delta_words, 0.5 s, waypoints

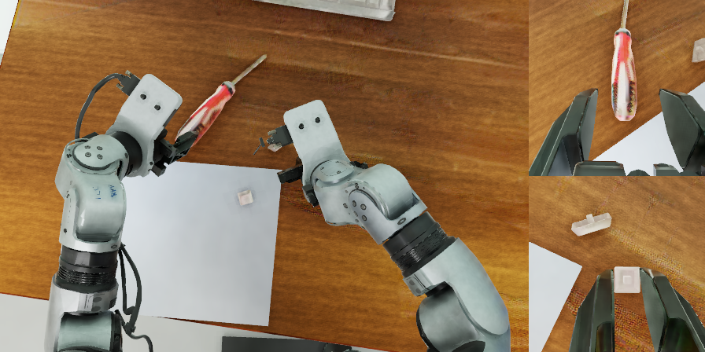R 58 814 212, -15 87 46, 94 -2 34, 17. L -113 770 247, 45 71 53, 77 -2 -63, 45. Camera 855, 0 97 23, 100 0 0

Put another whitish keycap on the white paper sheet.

R left 86 up 3 near 89 tipleft 1 close 3 L right 0 tipaway 0 open 1
